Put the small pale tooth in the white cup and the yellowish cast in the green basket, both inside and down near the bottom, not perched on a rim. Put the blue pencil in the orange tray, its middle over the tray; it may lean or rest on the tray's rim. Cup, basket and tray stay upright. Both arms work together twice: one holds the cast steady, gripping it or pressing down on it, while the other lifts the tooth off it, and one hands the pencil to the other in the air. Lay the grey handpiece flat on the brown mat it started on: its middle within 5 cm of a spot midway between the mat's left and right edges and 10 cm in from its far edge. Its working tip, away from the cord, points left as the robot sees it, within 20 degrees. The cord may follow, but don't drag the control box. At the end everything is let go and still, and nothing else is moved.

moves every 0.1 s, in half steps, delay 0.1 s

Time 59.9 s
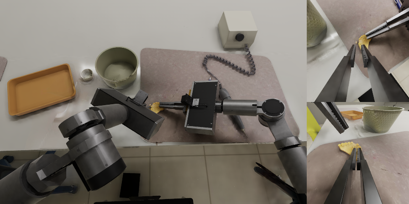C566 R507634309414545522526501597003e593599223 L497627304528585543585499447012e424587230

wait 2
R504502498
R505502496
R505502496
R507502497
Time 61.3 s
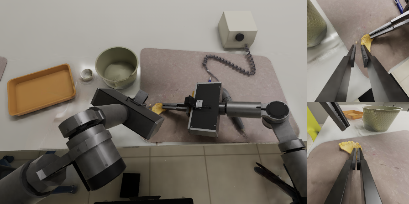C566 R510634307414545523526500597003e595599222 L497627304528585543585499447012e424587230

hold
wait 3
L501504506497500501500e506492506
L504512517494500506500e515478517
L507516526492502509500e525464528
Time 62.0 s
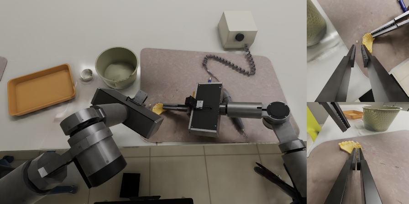C566 R510634307414545523526500597003e595599222 L496628305527587542585499447012e425586231

L507518526489502510500e527456532
L506514520490500508500e527458529
L504508512492500505500e518470516
L503500507e507486507
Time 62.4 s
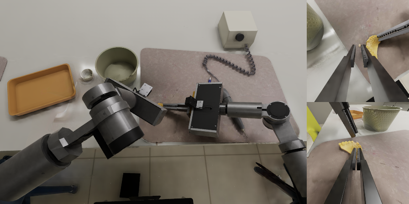C566 R510634307414545523526500597003e595599221 L497632310521591535584501446012e429578237

hold
hold
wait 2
L503508499e501502498
L507526500e503504495
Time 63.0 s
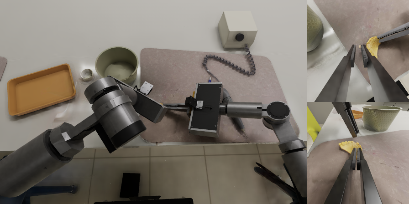C566 R510634307414545523526500597003e595599221 L498632310521591534584500446012e430577238

L507530500e503504495
L503514499e501502498
hold
hold
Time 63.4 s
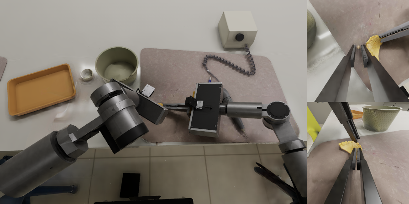C566 R510634307414545523526500597003e595599221 L499636310522592534584500446012e431577237

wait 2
L500502500
L500504500
L500504500
L500506500
hold
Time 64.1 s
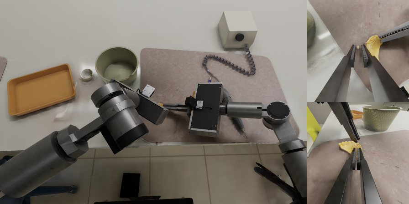C566 R510634307414545523526500597003e595599221 L499636310522591534584500446012e431577237

L500502500
L500504500
L500506500
L498504499
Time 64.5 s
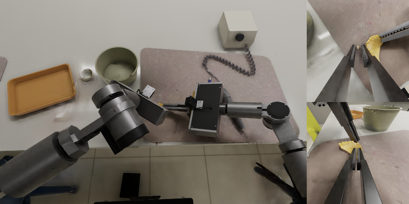C566 R510634307414545523526500597003e595599221 L499637310522591534584500446012e431577237

L500504500
L500506500
L500504500
L500500500
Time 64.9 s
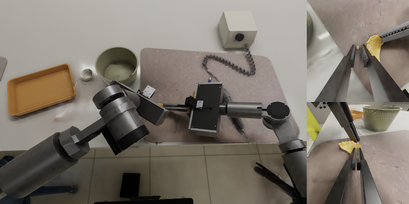C566 R510634307414545523526500597003e595599221 L499637310522591534584500446012e431578237

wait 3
L500502500
L500504500
L500502500500500500493
L500500500500500500493
hold
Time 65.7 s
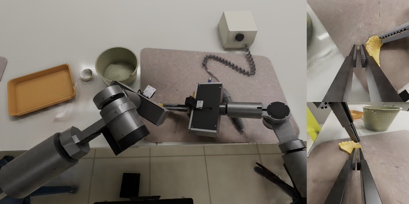C566 R510634307414545523526500597003e595599221 L500637311522591535584500446006e431578237

L499504497
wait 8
L500494500
L500490500
L498482499
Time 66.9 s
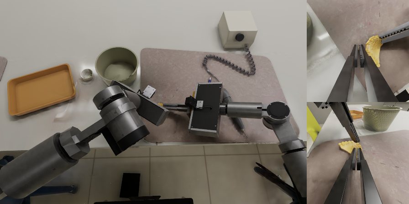C566 R510634307414545523526500597003e595599221 L500637310522591535584500446004e431578237

L498476499
L499464490503500499500
L499454483
L501470487504500498500
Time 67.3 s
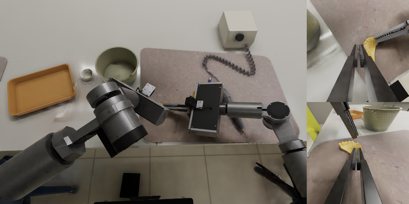C566 R510634307414545523526500597003e595599221 L500631309523591535584500446004e430578237

L503490492
L502498494
L502498494501498498500
L502496494
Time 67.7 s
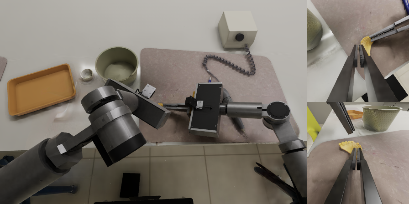C566 R510634307414545523526500597003e595599221 L500628307524590537584500446004e430579236

L500498496503500499500
L502498497
L500498496
L500496496
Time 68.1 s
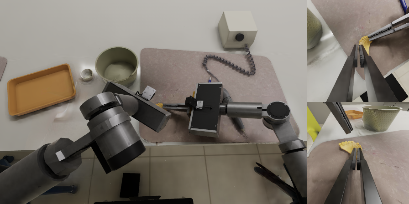C566 R510634307414545523526500597003e595599221 L500628306524589538584500446004e430581234

L502498497501500498500
L502498497e506510487
L499498497503498499500e509508487
L500498496
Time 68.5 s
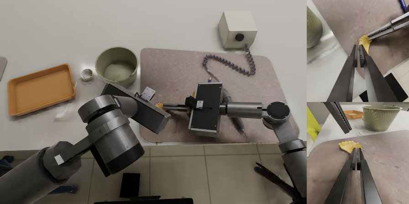C566 R510634307414545523526500597003e595599221 L500627305524589539585500447004e430582233

L500498496
L502498497
L502498497
L499498497501500498500
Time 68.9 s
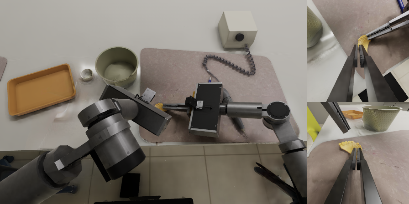C566 R510634307414545523526500597003e595599221 L500627304524589539585500447004e430583232

hold
hold
hold
hold
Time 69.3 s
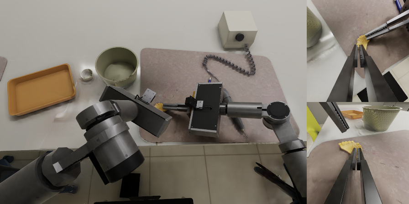C566 R510634307414545523526500597003e595599221 L501626304525588540585500447004e430583232

L506504509e506496502
L518518523e518486505
L520520525e518484505
L511508512e511492502
hold
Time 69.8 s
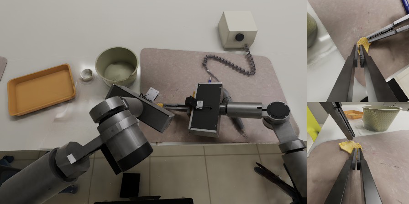C566 R510634307414545523526500597003e595599221 L503631307524589539585500447004e433581232

hold
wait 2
L503504502e502498501
L508512510e505494503
L508516510e505494503
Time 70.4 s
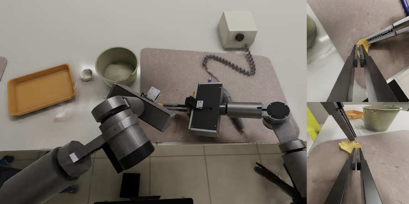C566 R510634307414545523526500597003e595599221 L504631308524589539585500447004e433581232

L504508505e502498501
hold
hold
hold
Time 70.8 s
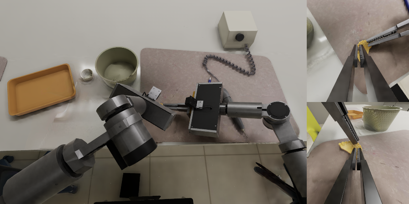C566 R510634307414545523526500597003e595599221 L504633309524589539585500447004e434580233

hold
Le501500498
L500502500e501502498
L501504498e498502499
Le500500500
hold
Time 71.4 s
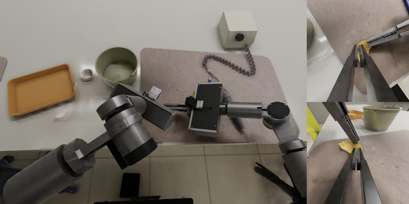C566 R510634307414545523526500597003e595599221 L505633309525589539585500447004e434580233

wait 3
L500502500e500500500
L500504500e500500500
L500504500e500500500
Le502500501
hold
hold
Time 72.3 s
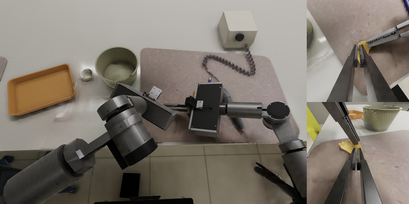C566 R510634307414545523526500597003e595599221 L505633309525588540585500447004e434580233

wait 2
L499502497e500500500
L498502496e499504497
Le499504497
Le500502500
hold
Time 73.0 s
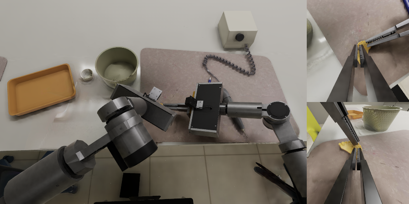C566 R510634307414545523526500597003e595599221 L505633309525588540585500447004e434580232

hold
hold
hold
Le498502499
L497500501e498502499
L496500500e497504498
Le498502499
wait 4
Le500500500
L497500501e498502499
Le498502499
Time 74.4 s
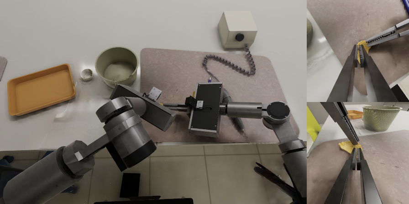C566 R510634307414545523526500597003e595599221 L505633309525588540585500447004e434581232

Le500500500
hold
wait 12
L500500500500500500505
L500500500500500500505
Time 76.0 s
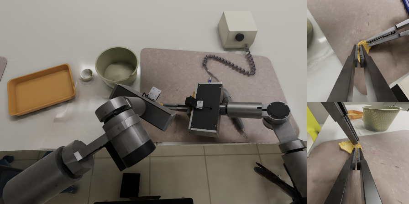C566 R510634307414545523526500597003e595599221 L505633309526588540585499447005e434581232

hold
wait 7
Le500500500
L502502501e501500498
L502504501e501500498
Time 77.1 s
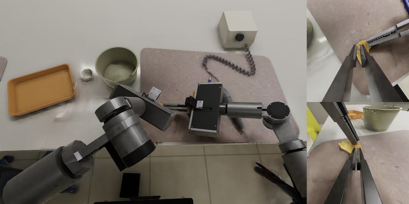C566 R510634307414545523526500597003e595599221 L505633309525588540585500447007e434581232

Le500500500
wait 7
L502500501
hold
hold
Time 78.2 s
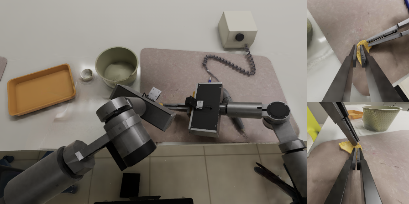C566 R510634307414545523526500597003e595599221 L505633309525588540585500447008e434581232

hold
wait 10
L500500500500500500495
L500500500500500500495
hold
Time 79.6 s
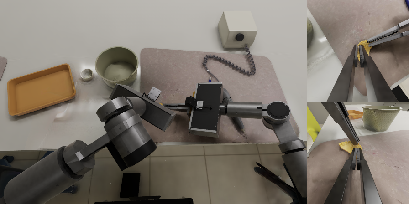C566 R510634307414545523526500597003e595599221 L504633309525588540585500447004e434581232

hold
hold
L500500500500500500507
hold
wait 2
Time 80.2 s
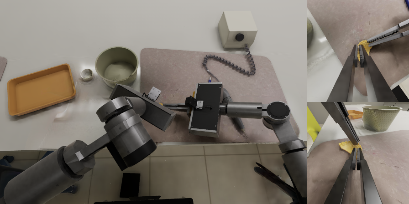C566 R510634307414545523526500597003e595599221 L504633309525588540585500447004e434581232

L500496500
L500490500
L500488500
L500488500
L496474502
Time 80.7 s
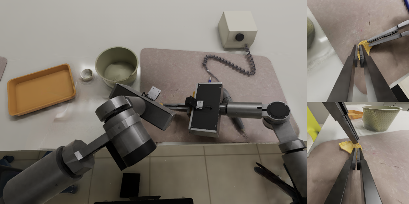C566 R510634307414545523526500597003e595599221 L504632309525588540585500447004e434580232

L491462504
L465450513
L440442523e459494531
L444450521e459492531
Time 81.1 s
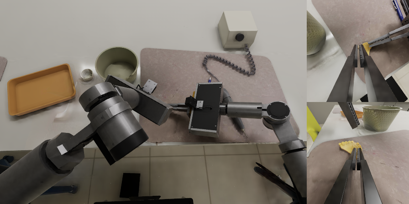C566 R510634307414545523526500597003e595599221 L499623310525588540585499447004e432579234

L453462518
L476480511
L495496504
hold
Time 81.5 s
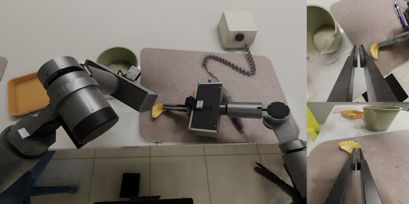C566 R510634307414545523526500597003e595599221 L491616314525588540585500447004e427578239

hold
L493496507502498501500e500500500
L474488526503494499500e502498501
L450480549503490499500e503494502
L426476564503486499500e508490503
L404478569502482501500e510488504
